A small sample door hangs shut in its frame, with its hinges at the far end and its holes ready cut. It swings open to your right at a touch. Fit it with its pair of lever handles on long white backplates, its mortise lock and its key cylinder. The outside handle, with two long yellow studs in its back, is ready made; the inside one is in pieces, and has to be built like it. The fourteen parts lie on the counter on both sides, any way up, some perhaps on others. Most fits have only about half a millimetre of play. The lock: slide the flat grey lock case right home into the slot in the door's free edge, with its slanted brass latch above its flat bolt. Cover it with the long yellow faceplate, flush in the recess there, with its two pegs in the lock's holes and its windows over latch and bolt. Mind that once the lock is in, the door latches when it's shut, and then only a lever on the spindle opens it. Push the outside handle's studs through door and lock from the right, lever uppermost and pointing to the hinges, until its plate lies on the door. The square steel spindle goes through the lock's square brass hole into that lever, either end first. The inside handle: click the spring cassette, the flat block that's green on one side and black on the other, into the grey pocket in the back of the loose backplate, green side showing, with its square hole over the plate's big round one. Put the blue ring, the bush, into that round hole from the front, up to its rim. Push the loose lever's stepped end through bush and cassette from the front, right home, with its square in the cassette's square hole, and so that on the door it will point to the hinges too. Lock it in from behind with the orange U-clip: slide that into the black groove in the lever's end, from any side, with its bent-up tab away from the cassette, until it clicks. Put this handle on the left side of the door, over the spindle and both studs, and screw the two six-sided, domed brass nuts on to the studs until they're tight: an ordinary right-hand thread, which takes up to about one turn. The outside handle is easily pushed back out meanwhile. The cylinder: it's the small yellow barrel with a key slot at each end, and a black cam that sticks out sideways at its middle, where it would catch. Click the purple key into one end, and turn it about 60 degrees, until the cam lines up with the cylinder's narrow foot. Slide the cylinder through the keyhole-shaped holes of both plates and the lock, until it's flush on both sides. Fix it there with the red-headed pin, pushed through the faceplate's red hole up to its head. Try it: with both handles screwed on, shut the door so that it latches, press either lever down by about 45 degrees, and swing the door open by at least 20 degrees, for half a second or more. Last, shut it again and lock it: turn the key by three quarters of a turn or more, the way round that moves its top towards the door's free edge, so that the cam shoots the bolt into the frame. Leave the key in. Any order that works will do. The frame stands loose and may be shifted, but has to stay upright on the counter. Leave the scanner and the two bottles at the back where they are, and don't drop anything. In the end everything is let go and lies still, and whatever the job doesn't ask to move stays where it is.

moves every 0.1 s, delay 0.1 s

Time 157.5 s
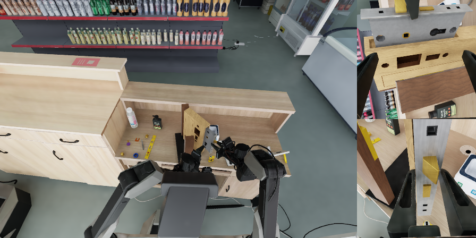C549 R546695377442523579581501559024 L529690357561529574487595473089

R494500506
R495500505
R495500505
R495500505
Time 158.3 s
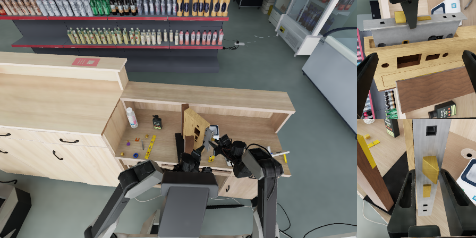C549 R542695381442523578581501559024 L529690357561529574487595473089

R495500506
R495499506
R495499505
R495499506
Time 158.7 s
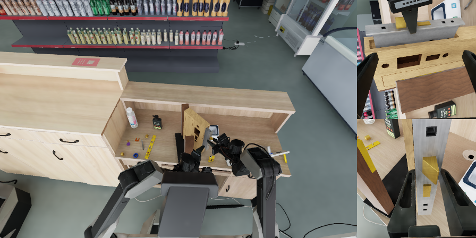C549 R541695383442523578581501559024 L529690357561529574487595473089

R495499506
R496499505
R496499506
R496499506
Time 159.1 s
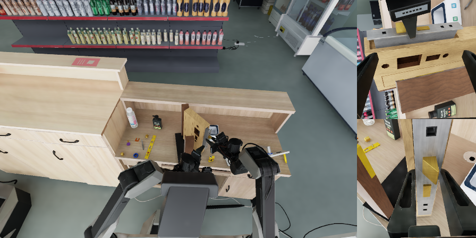C549 R539695385442523578581502559024 L529690357561529574487595473089

R496499506
R496499506
R496499506
R496499505
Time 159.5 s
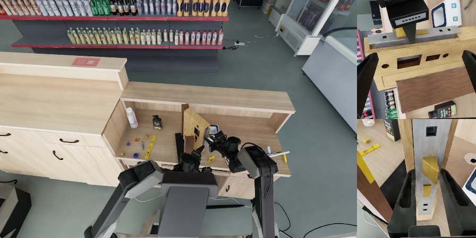C549 R537695387442523578580502559024 L529690357561529574487595473089

R498499503
R500499502
hold
hold
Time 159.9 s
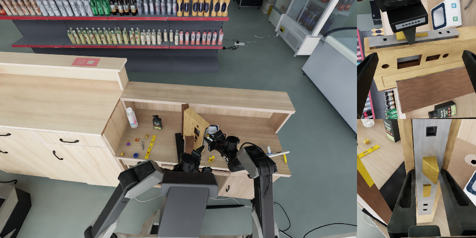C549 R537695387442523578581502559024 L529690357561529574487595473089

R501498501501500501504
R501497501
R501497501501501500514
R500497500501501500510
R503498496500500500505
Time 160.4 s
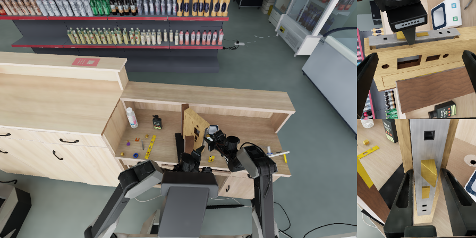C549 R537694388443521579581501559034 L529690357561529574487595473089

R507501492
R510505489
R511511487497500499500
R507517491496500498500
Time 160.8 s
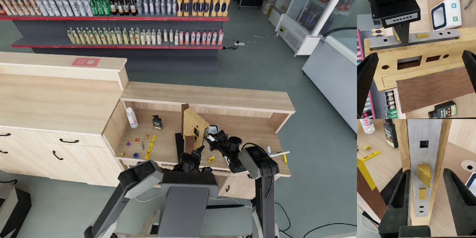C549 R539691385442518579581500559034 L529690357561529574487595473089

R504522494496500498500
R502524496496500499500
R502526496494500498500
R502524496494499498500
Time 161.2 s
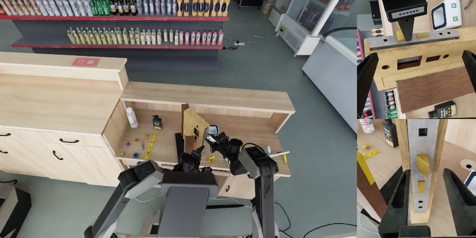C549 R539694385442518580581500559034 L529690357561529574487595473089

R502521496496499498500
R503522496496500498500
R502523496495500498500
R502523496495500499500
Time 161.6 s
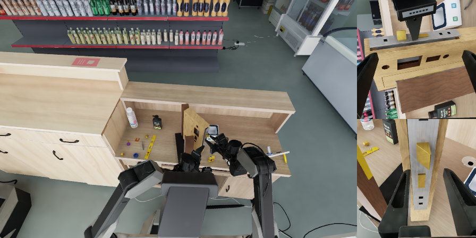C549 R539697385442518579581500559034 L529690357561529574487595473089

R502519496496500499467
R502517495495500498467
R502515496495500498482
R502513496496500499500
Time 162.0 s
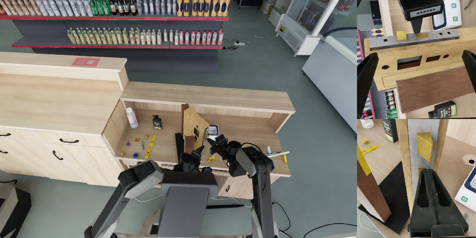C549 R539699385442518579581500559000 L529690357561529574487595473089

R502513496496500499500
R502513496495500498500
R502510497496500499500
R501504498
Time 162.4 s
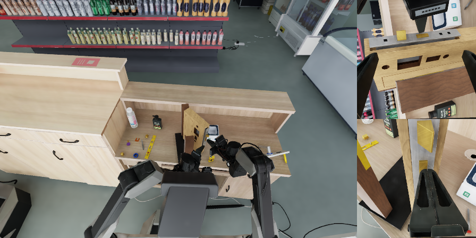C549 R540701384442521579581501559000 L529690357561529574487595473089

R501503499
R500502500
hold
hold
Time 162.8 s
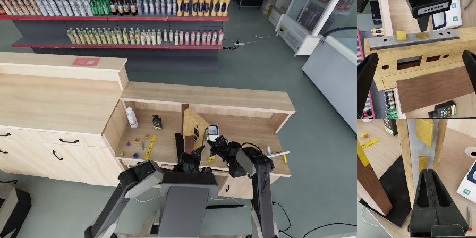C549 R540702384442522579581502559000 L529690357561529574487595473089

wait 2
R497500501
R495500502
R492500502
R492500504
R492500505
R494500505
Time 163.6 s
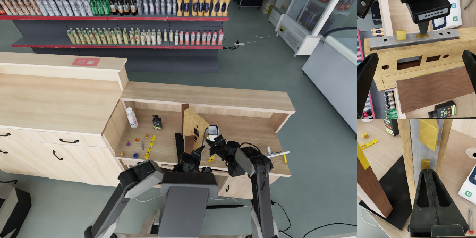C549 R538702386442522579581502559000 L529690357561529574487595473089

R493500505
R492500505
R493500503
R494499502
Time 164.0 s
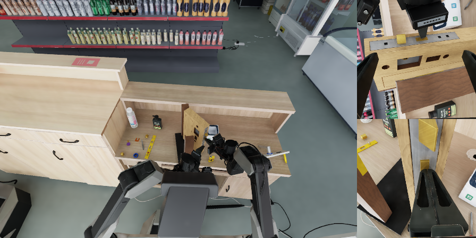C549 R537702387442522579581501559000 L529690357561529574487595473089

R494498502
R494498502
R500500500
hold
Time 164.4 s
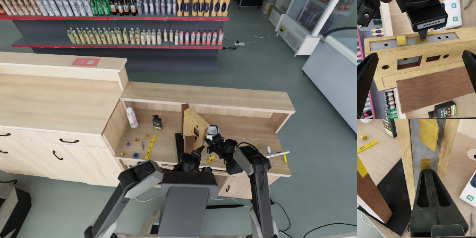C549 R536702387442522579581502559000 L529690357561529574487595473089

hold
hold
hold
R501504497
R504508495
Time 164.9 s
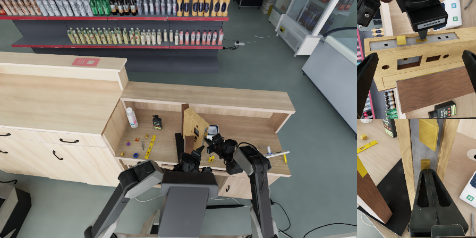C549 R536702387442521579581501559000 L529690357561529574487595473089

R503507496
R502509499
R500508500
R499509500
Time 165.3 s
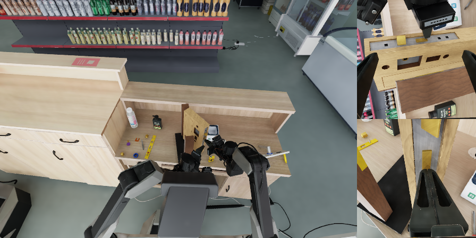C549 R537705386442522579581502559000 L529690357561529574487595473089

R499509500
R498508500
R498508500
R499506500
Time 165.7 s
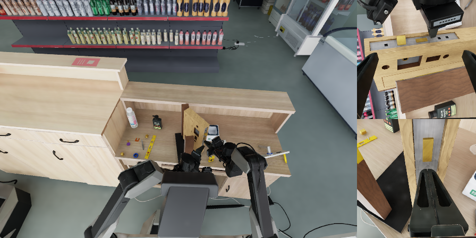C549 R536708386442522578581502559000 L529690357561529574487595473089

R499503500
hold
hold
R499498500
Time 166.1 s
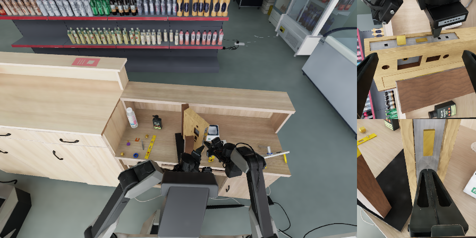C549 R536709386442523578581502559000 L529690357561529574487595473089

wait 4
R498500502
R496500504
R496500504
R496501502
R497502502
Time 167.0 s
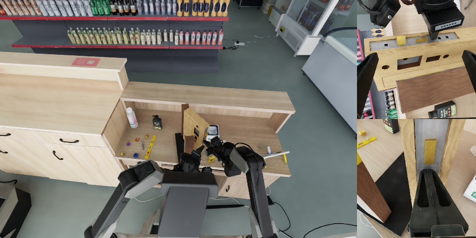C549 R535708387442522579581502559000 L529690357561529574487595473089

R496501502
R500500500
hold
hold
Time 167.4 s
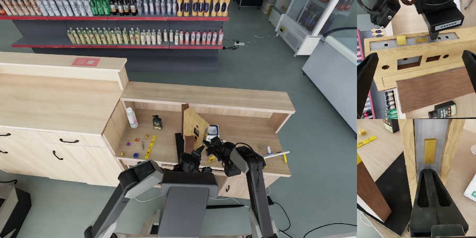C549 R535708387442522579581502559000 L529690357560530574488595471089

hold
R504500496 L489511499494496498500
R508499492 L478521498488492497500
R508500493 L480519498491494499500
R513500488 L479519498491494499493
R519500481 L474523499488491497493
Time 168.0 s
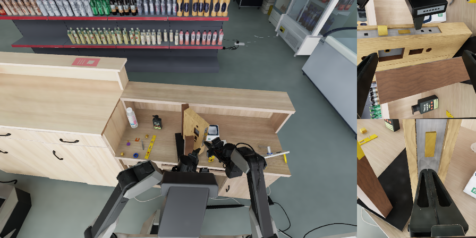C549 R537708384442521578581502559000 L523697355556537574494591459086

R515501486 L470524503487488496493
R508500496 L470522506487487496500
R503499500 L470518510488487496495
R502499500 L470515513489487496500
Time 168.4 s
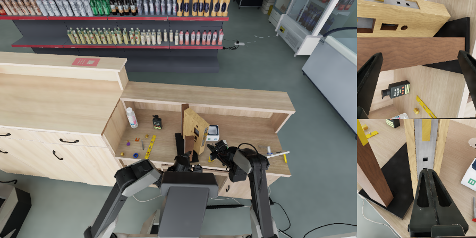C549 R541708381442522579581502559000 L511706357545549574510580441077

L470513515490486495495
L471512516491486495500
L472514515490486496495
L472515515489486496500
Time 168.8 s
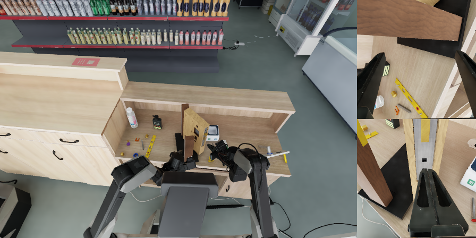C549 R541708381442522579581502559000 L501712363534558574527569433071

L472514516490486495495
L471514516490486495500
L471514516490486495495
L472513516490486495500
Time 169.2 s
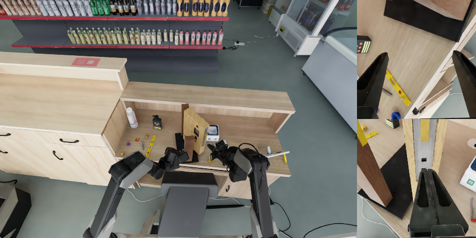C549 R541708381442522579581502559000 L490717369524567570545556431065

L472513516490485495495
L471514516490485495500
L471514516490486495495
L471513516490486495500
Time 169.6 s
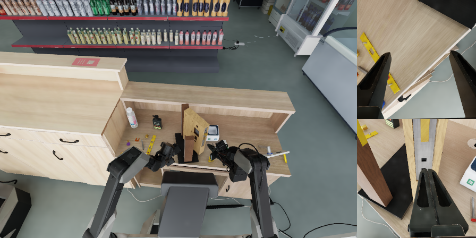C549 R541708381442522579581502559000 L481722374516575564560544433060

L471513516490486495495
L471513516490486495500
L471513516490485495495
L471513516490485495500
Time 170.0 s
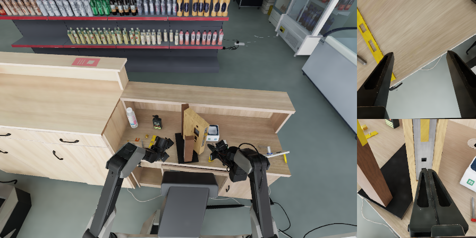C549 R541708381442522579581502559000 L471727380510583555576530442054

L471513516490486495495
L470514516490486495500
L470514516490485495495
L470513515490485495500
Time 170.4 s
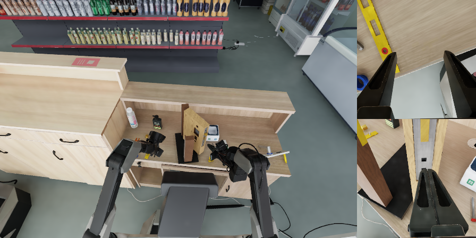C549 R541708381442522579581502559000 L460733386506590543588516454048

L482508510495491497500
L484507510496492497500
L483508509494491496500
L483508510494492497500
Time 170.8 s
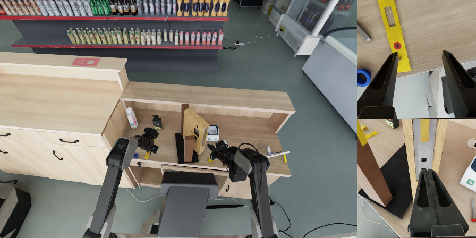C549 R541708381442522579581502559000 L453737390505594534594507466046

L486505507497494499500
L489504506498495498494
L490504504497495498494
L491504505497495498500
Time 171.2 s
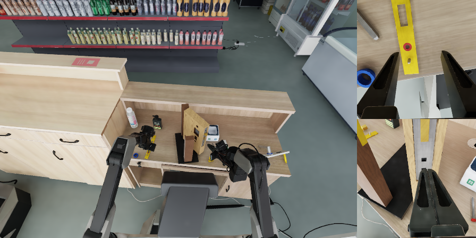C549 R541708381442522579581502559000 L449738392505595530596504472041

L491504504497496499500
L491504504497496499500
L492503504498496498500
L492503504498496498500
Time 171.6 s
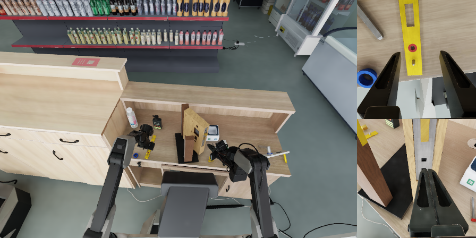C549 R541708381442522579581502559000 L447740393505596527597502476041

L493503503498497499500
L496502502
L498501501
hold
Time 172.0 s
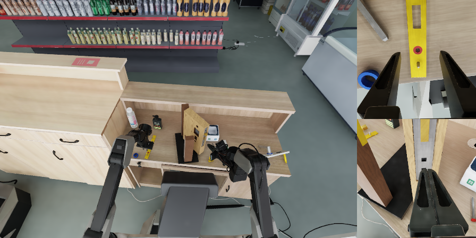C549 R541708381442522579581502559000 L446740394505596526598501478041

hold
hold
hold
hold
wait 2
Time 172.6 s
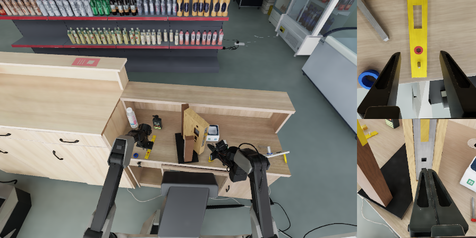C549 R541708381442522579581502559000 L445741394505596526598500478040

hold
L500508502
L500516504501500500500
L500515502
L500512501
L500511502
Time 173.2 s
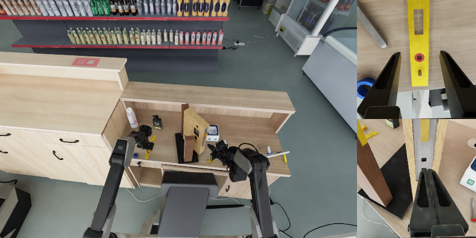C549 R541708381442522579581502559000 L445745395505596526598500479040

L500511502
L500509501
L500507502
L500506502
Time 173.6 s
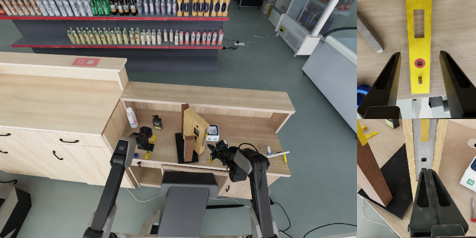C549 R541708381442522579581502559000 L445749395505596526598500479040

L500507501
L500508501
L500506501
L500505500
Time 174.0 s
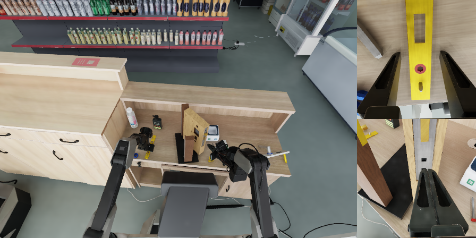C549 R541708381442522579581502559000 L446750396505596527598500479040

L500505498
L499504498500500501480
L500504498500500501480
L500504497499501500489
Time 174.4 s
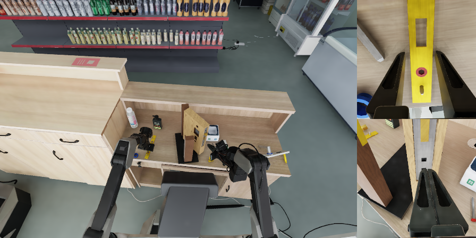C549 R541708381442522579581502559000 L445750397505596528598501479024

L501504497
L501503497
L500503497
L500503498499500500477
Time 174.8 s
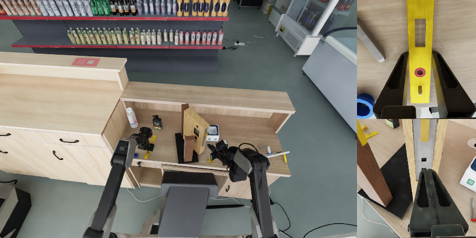C549 R541708381442522579581502559000 L445750397505596529598501479024

L500503498
L500503498
L500503498
L500503498
L500503498
L500503498
L500503498
L500503498
L500503498
L500503498
L500503498
L500503498
R495485490498494504514 L502487497
R489470481495487507508 L503470497
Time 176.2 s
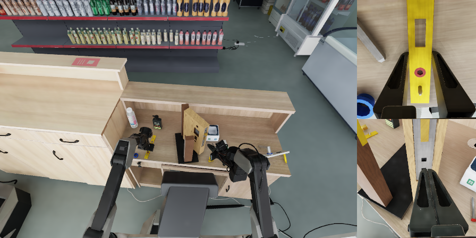C549 R539706378436523573576507564007 L445750395505597525598500479024

R488456479495486509507 L511455493502504495490
R489449481497486509500 L519445495508508489490
R489449479498486509508 L524446490510510487490
R489450480497486509507 L525452487509510487490
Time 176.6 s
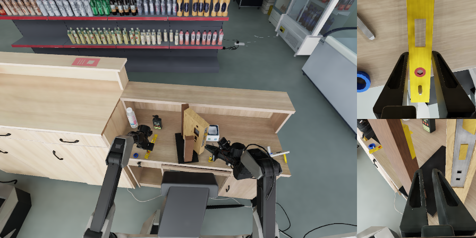C549 R533691368419519556559522578015 L452734389523593528594487469024

R488451479497485509509 L525455484508511487490
R487451479497485510506 L525455485509511486490
R487452478497486509509 L524453486510510486490
R487453477497485509507 L524454485510510486490
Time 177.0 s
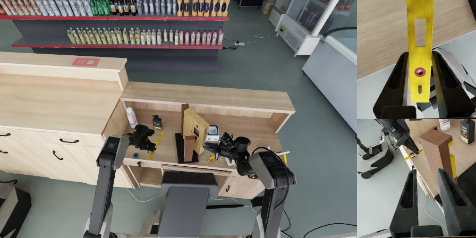C549 R529676361409512539540534585025 L461722382543585529585472456024

R486452476497484509509 L525454484509510486490
R487454477497485509506 L524455484509510486490
R485455477497485509507 L524455485510510486490
R482456476497485509505 L524455485510510486490
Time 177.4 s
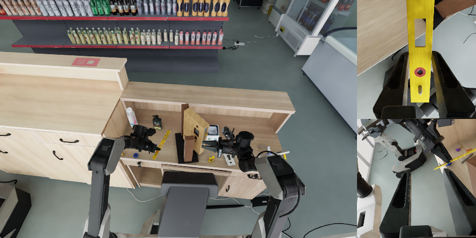C549 R524659352401501517516545588035 L470707374564572528571459442024

R477470485499490506505 L523457485509510487490
R472485493501495503500 L521460487509508488490
R475495497499497501500 L516468491507506491490
R486500498 L516468490507506491490
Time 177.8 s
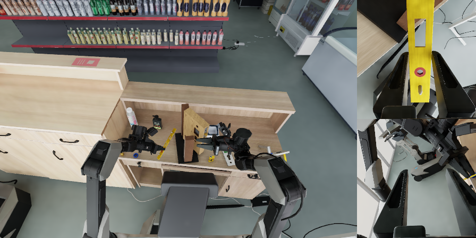C549 R515650348400496508505545589040 L478695367578558524556453431024

R494501499 L518465488508507489490
R498501500 L516467489507507490490
R498501501 L516467489507507490490
R498501501 L518465488507507489490
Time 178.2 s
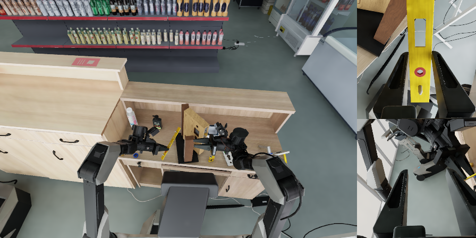C549 R514651348400496507504546589040 L485685361588544517540449423024

R498501501 L516467489507506490490
L516466489508506490490
L518465487508507489490
L517467487507507490490
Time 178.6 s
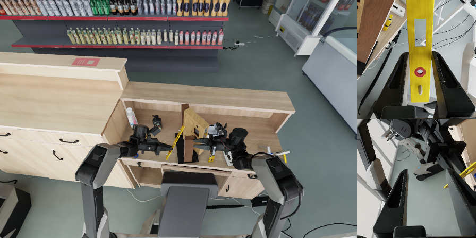C549 R513651348400496507504546589040 L492675356595530510525449417023

L516467487507507489490
L515467487507506489490
L514469488507506490490
L509477492505504494490
